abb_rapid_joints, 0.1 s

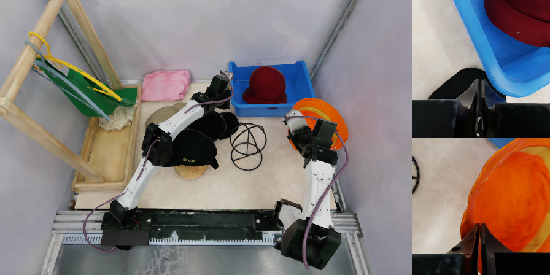R joints -20 55 48 -36 -19 -50, 279 -379 194, 76 7 -65, 42 -81 40, 2. L joints -40 148 139 -28 -4 -18, 526 -118 119, 66 -45 -59, -42 -88 20, 0. Camera -166 -38 983, 50 2 -87, 1 -100 -2
T_ROB_R: MoveAbsJ [-20.4,55.2,47.8,-35.6,-19.2,-50.0], vmax, fine, tool0;
T_ROB_R: g_MoveTo 1.8;
T_ROB_L: MoveAbsJ [-40.0,147.9,138.8,-27.5,-3.6,-17.6], vmax, fine, tool0;
T_ROB_L: g_MoveTo 0.0;

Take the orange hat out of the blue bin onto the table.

T_ROB_R: MoveAbsJ [-20.2,56.5,39.4,-29.2,-15.7,-58.5], vmax, fine, tool0;
T_ROB_R: g_MoveTo 0.0;
